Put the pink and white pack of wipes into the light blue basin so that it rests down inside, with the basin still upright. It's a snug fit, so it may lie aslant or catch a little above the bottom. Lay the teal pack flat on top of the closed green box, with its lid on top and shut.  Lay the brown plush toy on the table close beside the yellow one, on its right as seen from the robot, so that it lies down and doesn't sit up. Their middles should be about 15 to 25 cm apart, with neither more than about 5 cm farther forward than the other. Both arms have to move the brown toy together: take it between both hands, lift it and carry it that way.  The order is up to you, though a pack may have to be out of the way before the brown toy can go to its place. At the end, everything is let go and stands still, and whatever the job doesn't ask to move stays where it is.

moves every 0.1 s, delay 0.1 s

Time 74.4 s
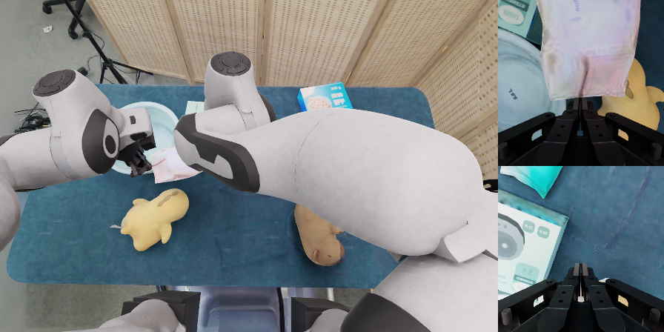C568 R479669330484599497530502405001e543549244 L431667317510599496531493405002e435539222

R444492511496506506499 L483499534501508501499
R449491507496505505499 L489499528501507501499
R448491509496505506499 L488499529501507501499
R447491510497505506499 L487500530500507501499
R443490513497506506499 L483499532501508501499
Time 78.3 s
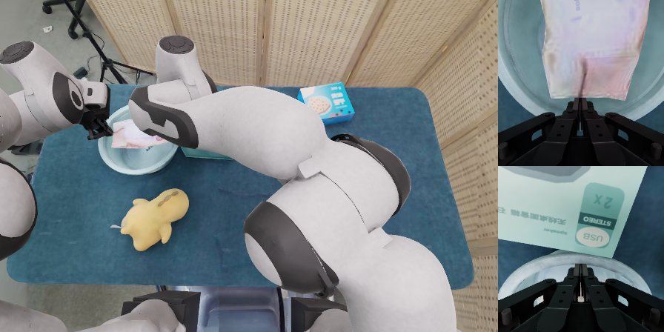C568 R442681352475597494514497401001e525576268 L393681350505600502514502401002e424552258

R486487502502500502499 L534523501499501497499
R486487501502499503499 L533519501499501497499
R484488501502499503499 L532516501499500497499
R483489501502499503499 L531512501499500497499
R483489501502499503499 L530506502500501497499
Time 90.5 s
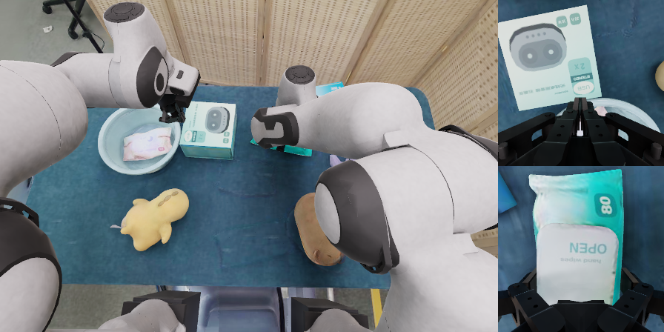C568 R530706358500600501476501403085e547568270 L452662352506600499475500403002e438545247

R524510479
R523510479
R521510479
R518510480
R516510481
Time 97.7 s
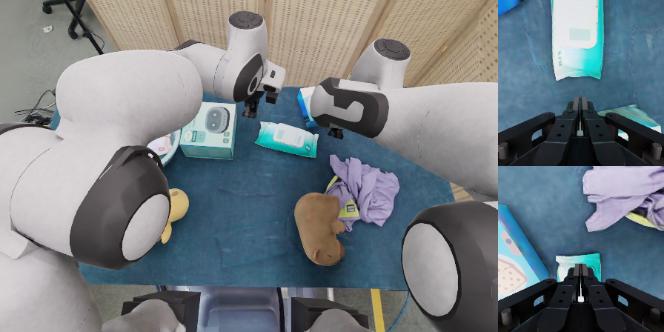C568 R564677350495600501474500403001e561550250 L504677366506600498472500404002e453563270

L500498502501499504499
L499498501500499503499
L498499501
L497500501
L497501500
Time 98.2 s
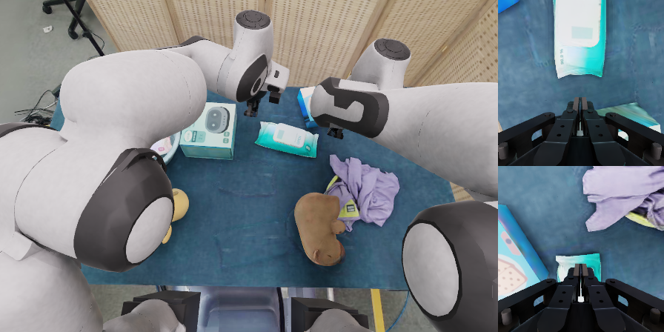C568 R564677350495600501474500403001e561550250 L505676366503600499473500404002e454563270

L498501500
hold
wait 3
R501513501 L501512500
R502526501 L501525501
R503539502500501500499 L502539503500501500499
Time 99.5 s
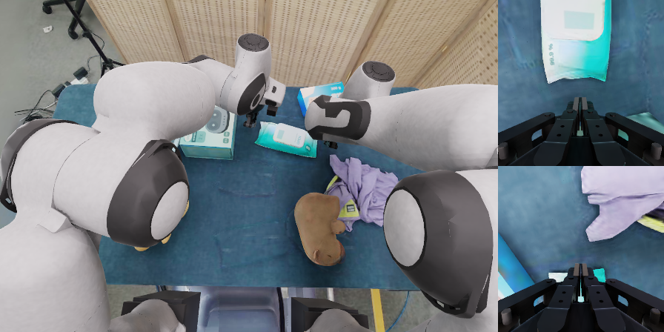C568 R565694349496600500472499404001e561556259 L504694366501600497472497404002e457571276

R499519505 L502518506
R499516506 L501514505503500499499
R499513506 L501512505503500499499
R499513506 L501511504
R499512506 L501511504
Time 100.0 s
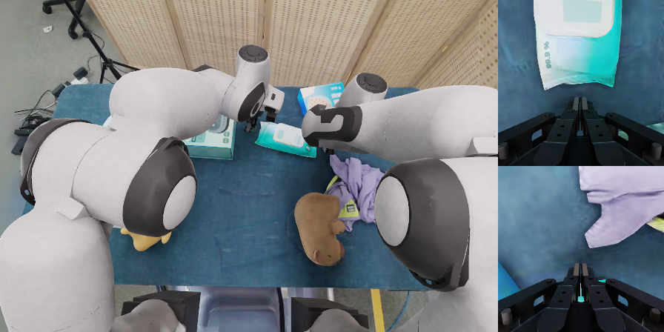C568 R565701348496600500472499404001e561560264 L504701367501600497472498404002e458575279

R499512506 L501511504
R500509506 L501508504
R500507506 L501506504
R500506506 L500504504
R499505506 L500504504
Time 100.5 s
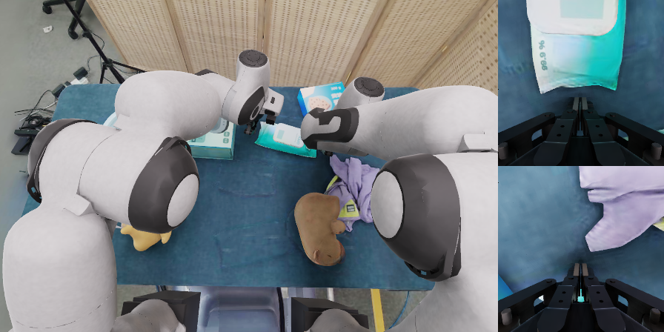C568 R565705348496600500472499404001e561562266 L504705366502600497472498404002e458577280

R499505506 L500504504
R499506506 L501504504
R499506506 L501505504
R499505506 L501504504
R499504506 L501503504
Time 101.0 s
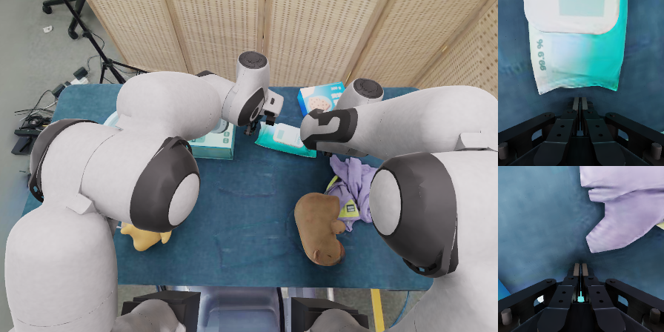C568 R565706349496600500472499404001e561562266 L504706366501600497472498404002e458578281

R499503506 L501501505
R499503506 L501501505
R499503506 L501501505
R499503506 L501501504
R499503506 L500501503
R499503506 L500501503
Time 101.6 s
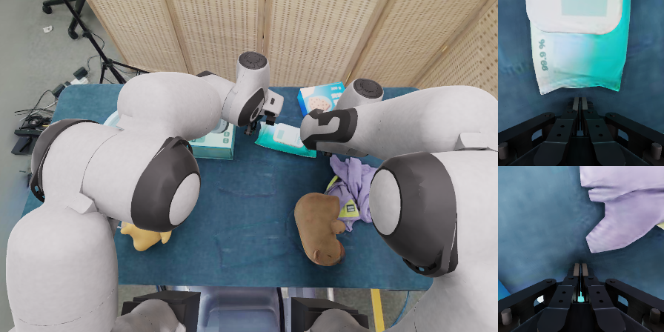C568 R565706349496600500472499404001e561562266 L504706367502600498472499404002e458578281

R499503506 L500501502
R499503506
R499503506
R499503506
R499503506
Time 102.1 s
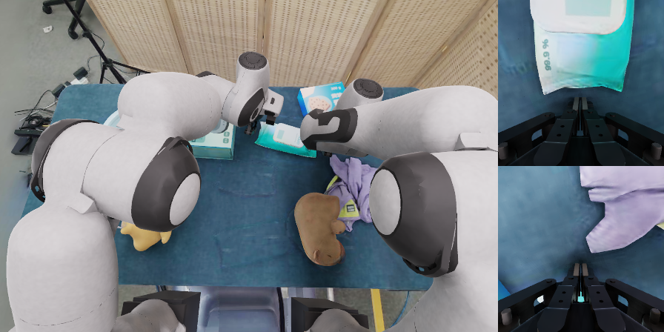C568 R565706349496600500472499404001e561562266 L505706368502600499472500404002e458578281

R499502505
R499500506 L499500499
R499500506 L500500499
R498500506
R495500507 L503500497
R492500507 L506500496
R488500509 L510500496
R484500510 L513500495
R482501510 L517500494
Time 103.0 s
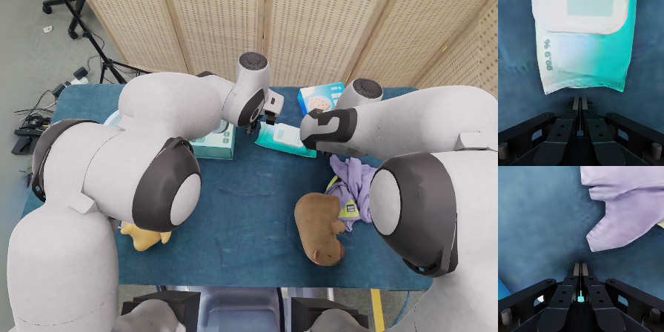C568 R564706349496600500473499404001e561562266 L505706368502600500472500404002e459578281

R483502508 L520500493
R484502508 L523500492
R483502508 L522500492
R481502508 L524500491
R479502509 L526500491
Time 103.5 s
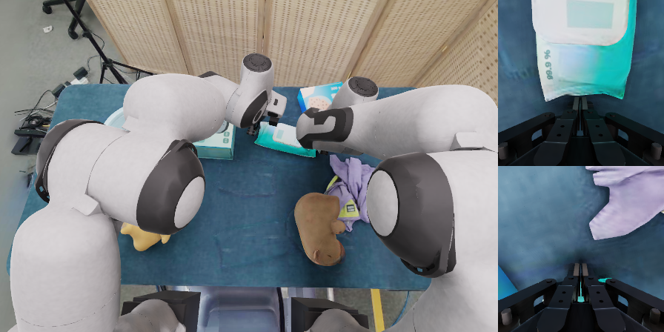C568 R561706350495600501474500403001e560563266 L506706367501600501472501404002e460578280

R476502509 L529500490
R474502510 L531500490
R473502510 L532500489498501498499
R474502510 L532500489498501497499
R474502510 L532500489498500497499
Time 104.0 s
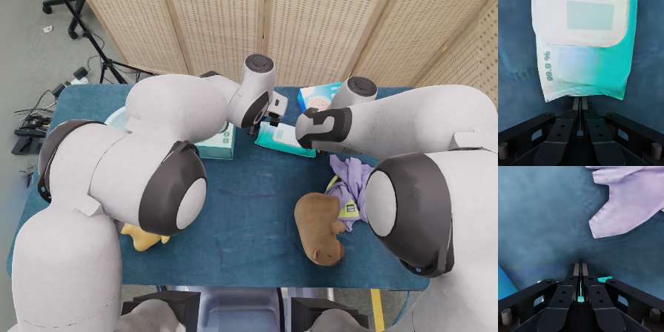C568 R561706350495600501474500404001e560563267 L506706367499600501472501404002e461578280

R474502510 L532500489498500497499
R474502510 L532500489498500497499
R474502510 L532500489498500497499
R474502510 L532500489498500497499
R474502510 L532500489498500497499
R474502510 L532500489498501497499
R474496510 L532493489498501496499
R474489510 L532487489498501496499
R474478510 L532476489497500496499
R474467510 L532465489497500496499
R474450510 L531447488497500496499
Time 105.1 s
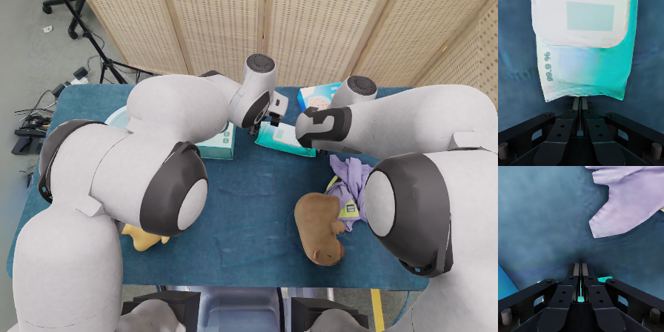C568 R561705351496600500473499404001e560562266 L507705368499600502472501404002e461578279

R474435508 L531432487497501496499
R473424506 L530422484497501496499
R473438504 L530436482497501496499
R472437503 L529436480496501495499
R462442502 L518441478496500495499
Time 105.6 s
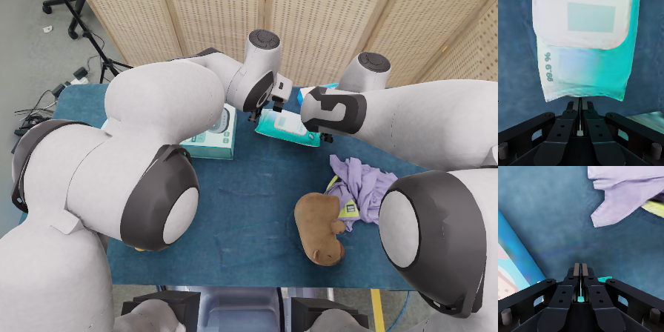C568 R561688353494600500472499404001e559555258 L507688371497600503473502404002e459571275

R452441503500498499499 L508441477495499494499
R440451505501496499499 L495451477495498493499
R431461508501495499499 L485461476496497493499
R429472508501494500499 L482472474496497493499
R427483508501494500499 L481481472495497493499
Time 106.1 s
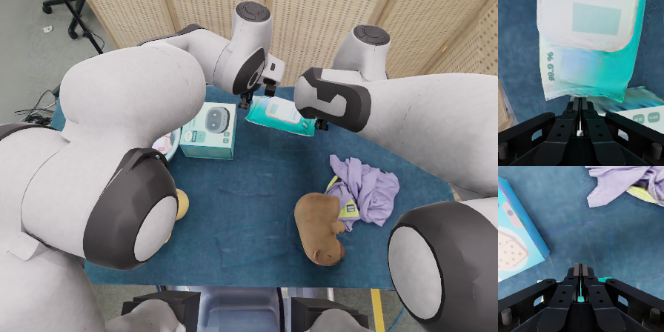C568 R549672354495600500475499403001e557551251 L495673372496600503478502403002e454563270

R428488509501494500499 L482486473496497492499
R430491511501494499499 L484488475496498492499
R430492513501494499499 L484489477497498492499
R429493514501494499499 L483488478498498492499
R430493514501495500499 L485488479498498492499
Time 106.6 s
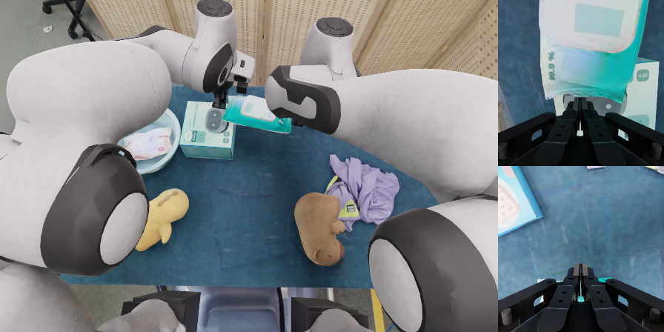C568 R533671355495600499481498402001e553552252 L478672370496600501483500401002e448559267

R429493514501495500499 L484487479498498493499
R429493514502495500499 L484487480498498493499
R430493514502495500499 L486486480499498493499
R429493514502495499499 L485487481499498492499
R428494514502495499499 L485488481499498492499
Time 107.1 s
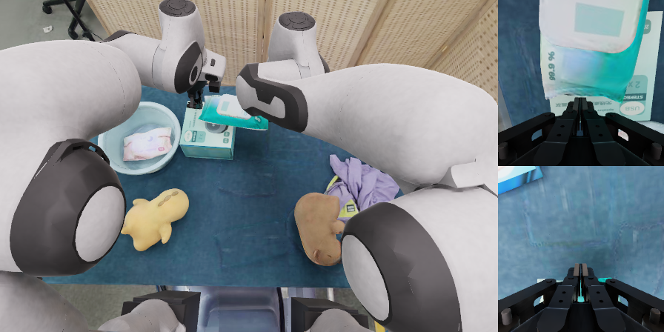C568 R516671358494600499487498401001e548555256 L460672370495600501489500401002e443557265

R433494514502495499499 L490488482499498492499
R437500513502496500499 L495494483499499493499
R444505512502497500499 L502498484499500493499
R453506510 L511500484499501492499
R460509509 L518503485499502492499
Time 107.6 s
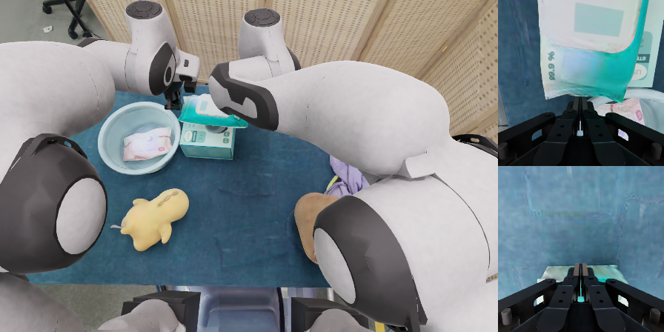C568 R501673361495600498493497400001e543560261 L445674370495600501494501400002e439556264

R465509508 L524504486498502492499
R468507507 L527505488498503493499
R470503507503500500499 L529502490498503493499
R471501508504500501499 L530502491499503493499
R471500508504500501499 L530502492499503493499
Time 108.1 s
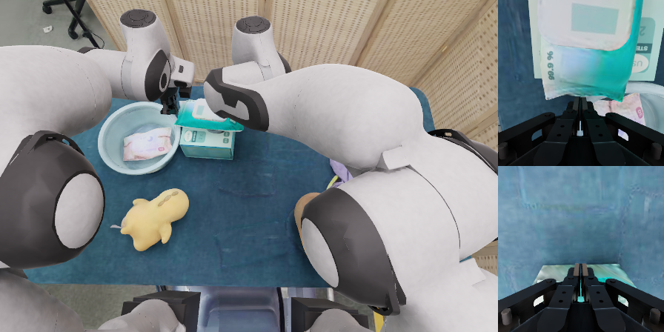C568 R498678361496600496493496400001e541563264 L442677368496600501495501400002e438556265

R471499508505500501499 L530502491499503493499
R471500508505500501499 L531503491499502493499
R471501508505500501499 L530504491499502493499
R471501507505500501499 L530503491498502493499
R471498507505500501499 L530501491498502493499
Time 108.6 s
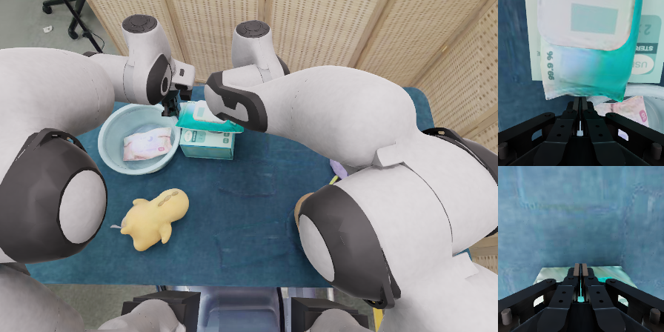C568 R498681361496600496493496400001e541564265 L442680368496600502495501400002e438557266

R471495507505500501499 L531498491498502493499
R472493507505500501499 L531495492498502493499
R472492507505500501499 L531494492499502493499
R472492507505500501499 L531494492499502493499
R472492507505500501499 L531494492498502493499
R472492507504500501499 L531494491498502493499
R472492507504500501499 L531494491498502493499
R472494507504500501499 L531496491498502493499
R472496507504500501499 L531498491498502493499
R480496506504500501499 L523498492498502493499
R488496505504500501499 L515498493498502493499
R496495505504500501499 L506497494498502493499
R504495504504500501499 L499497495499503493499
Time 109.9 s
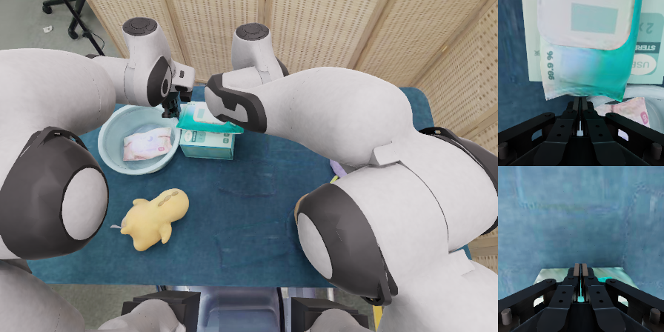C568 R498682361496600496493496400001e541565265 L441682368497600501495501400002e437557267

R510495502504500501499 L494496496499503494499
R514495500503499501499 L491495496499502495499
R513489497 L493490496499502495499
R511482495 L497484496499502495499
R506468494 L501470496499502495499
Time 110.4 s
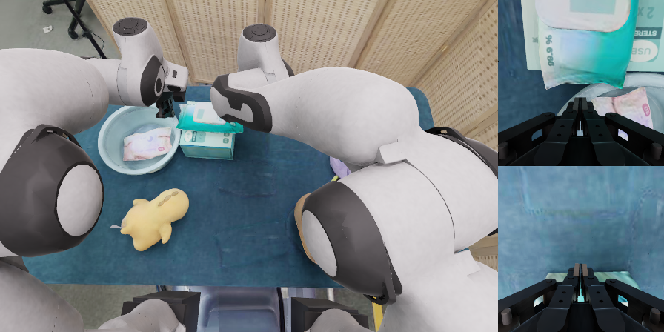C568 R501682363495600499492498400001e542564265 L437682368498600501494501400002e436557266

R503457494 L504457495498502495499
R506444488 L509441489497501495540
R510435483499498501499 L514430484497501495540
R521449473498498503499 L525443473496501494540
R529466463497497505499 L535460463496501494540
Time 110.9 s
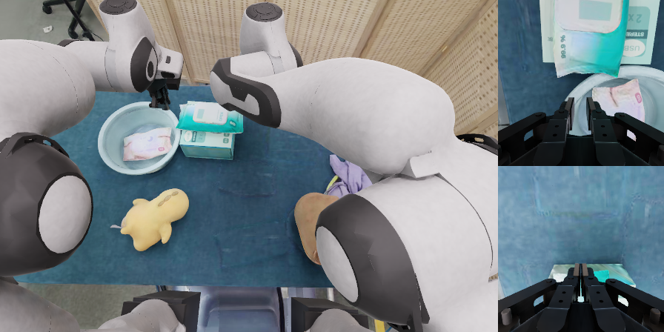C568 R503667363494600500492500400001e545558259 L437668369499600502494501400021e436554262

R536485455496497506499 L542479456495500493533
R531496460496498505499 L536492459495499494521
R530499460497498505499 L537497456494499495509
R528498461498498506499 L537496455494498495500
R529496459498497507499 L541494452495498494500
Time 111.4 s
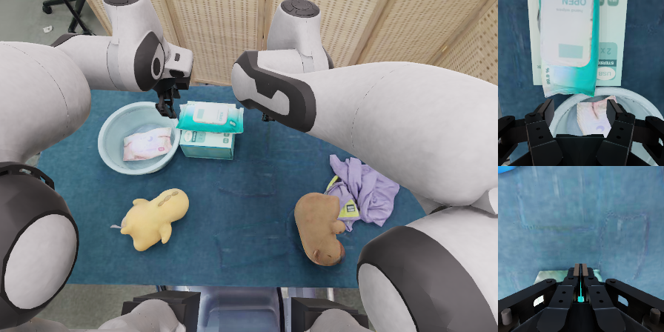C568 R513662352488599495494495400001e551550250 L448662361502600499494499400060e438549254

R524495465499498506499 L534492458495498495500
R526494464499498506499 L534491456496498495500
R527494463499498506499 L535490455496498495500
R531495459499498507499 L539491452495498495500
R526495466499498505499 L532492458496498495500
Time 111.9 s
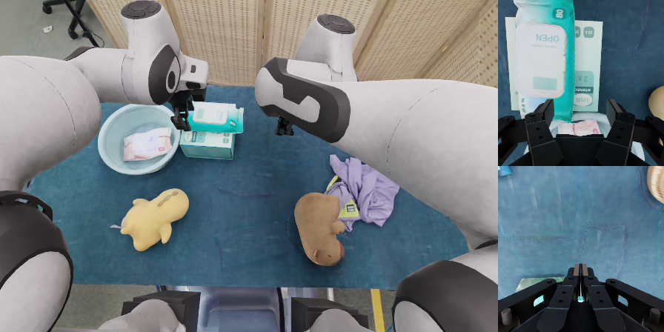C568 R523662341481598491496490401001e555546242 L459663351505600495496495400060e440546248

R528495464499498505499 L533492457496498496500
R528494462499498506499 L534492456496498495500
R531495458498498507499 L538492453495498495500
R526495463498498506499 L532492459496498496500
R527494462498498506499 L532492457496498496500
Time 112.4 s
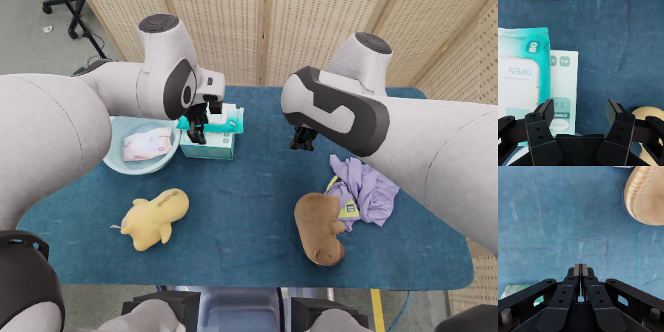C568 R533662330475596489498488401001e558543234 L470662340508599492498492400060e441544243

R527494461498498507499 L533492456496498496500
R530494457497498508499 L537493452495498495500
R524494464498498507499 L530493458496498496500
R525494463498498507499 L531493457496498496500
R525494462498498507499 L532492457496498496500
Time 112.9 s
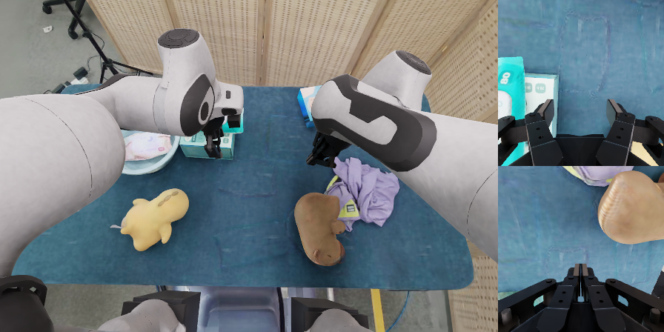C568 R543662319468594485500485401001e561541226 L482662330511599489500489401060e443542237

R528495458497498508499 L535493454496498496500
R522495465498499507499 L529493459496499496500
R523497464498499508499 L530493458496499497500
R524498463498498508499 L530493457496498496500
R526500459498498509499 L534493454496498496500
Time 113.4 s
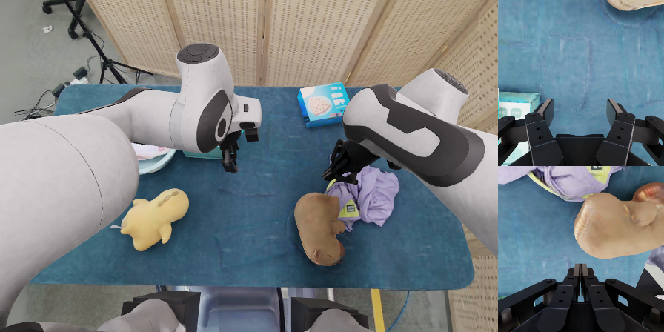C568 R554662306462590481503481402001e563539219 L494662319514598486502485401060e444541232

R521500466499498508499 L527494460496498497500
R522503465499499506499 L528494459497498497500
R522506464499499505499 L529494458497498496500
R525509461499498505499 L533495455496498496500
R520507466500498503499 L526495461497498497500
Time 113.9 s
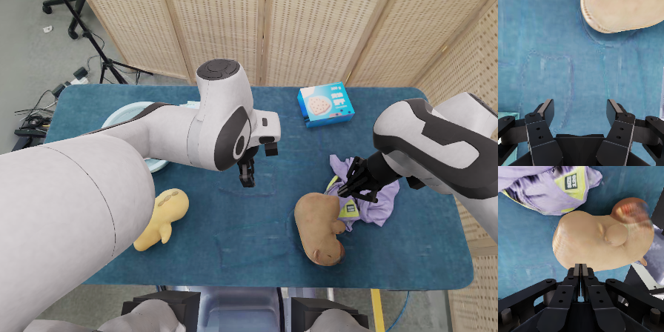C568 R563665297456587479504479402001e565539216 L504662309517597483503482402060e445541229

R522511466500498502499 L527497460497498497500
R523515465 L528499460497498496500
R527520462500497499499 L532501457496498496500
R523517469501497499499 L525501463497498497500
R516511477501497499499 L525504462498498498500
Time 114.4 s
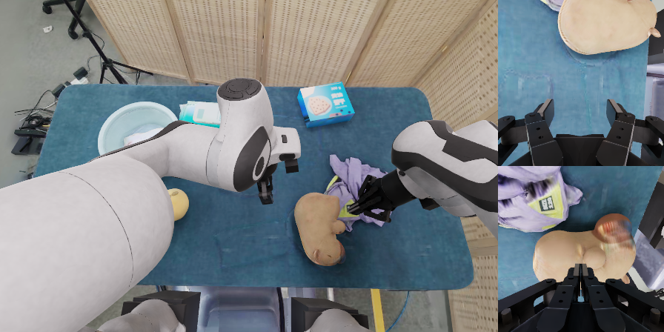C568 R570670287452585479504478402001e566539215 L515662298520596479504478403060e447540226

R508505486501497498499 L526508462498498498500
R505501491501496498499 L528510460498499498500
R504500493501496498499 L523509465
R503500493501496498499 L520512469
R503500493501497498499 L517513474
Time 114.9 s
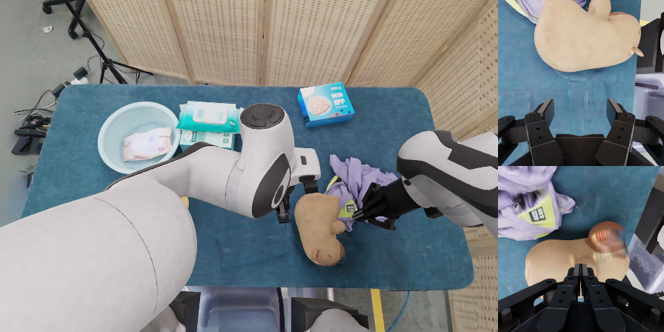C568 R573673284452585479505478402001e567539214 L525666288521596479505478403060e449540225

R502500494501498498499 L515515476498499498500
R501499495 L514515478497499498500
R500499497 L512513480497499499500
L510511482
L509509483
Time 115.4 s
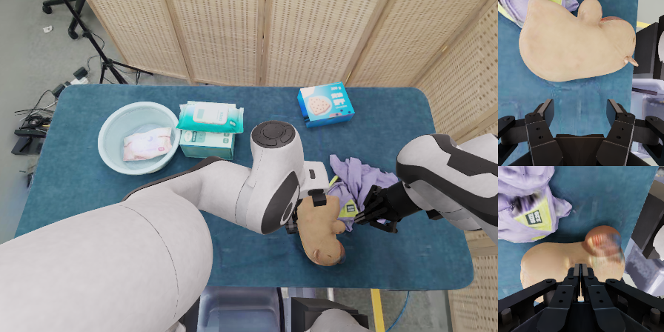C568 R573672282454586479506479402001e567539213 L529670283521595479506478403060e450541226

L509507484
L508507484
L508507484
L507506485
L505505486
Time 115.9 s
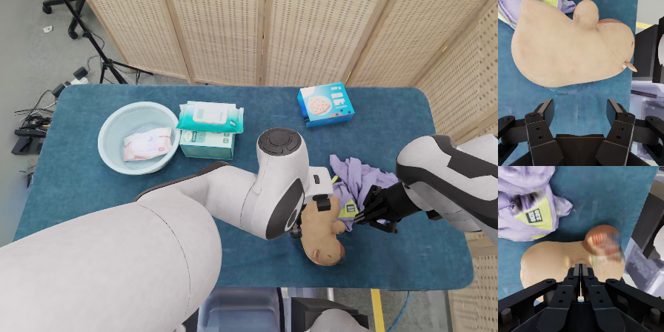C568 R573672282454586479506480402001e567539212 L531672281521596479506478403060e451541228

L503503488
L502502489
L502501489
L501501490
L499501493
